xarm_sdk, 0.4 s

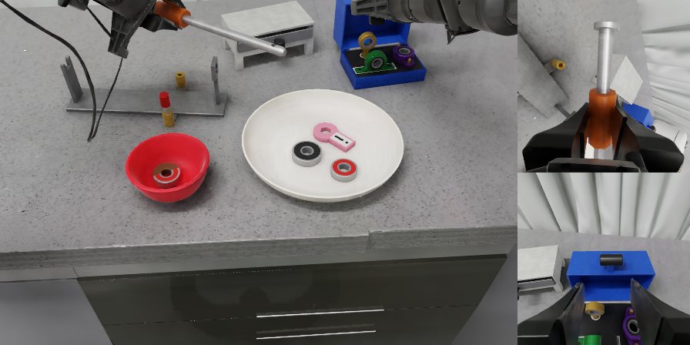R 563 -253 125, 89 13 -44, 15 -99 1, 50. L 501 69 149, 56 -43 -70, 56 -42 71, 24. Camera -133 -34 480, 69 -1 -72, -4 -100 -2
right.set_servo_cartesian([562.8, -253.1, 125.3, 178.9, -63.8, 9.6])
right.set_gripper_position(422)
left.set_servo_cartesian([500.9, 69.2, 149.3, 134.7, 0.2, 52.6])
left.set_gripper_position(203)

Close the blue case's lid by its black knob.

right.set_servo_cartesian([566.3, -257.2, 140.9, 179.4, -65.9, 8.6])
right.set_gripper_position(429)
left.set_servo_cartesian([501.1, 69.2, 149.4, 134.6, 0.1, 52.6])
left.set_gripper_position(0)
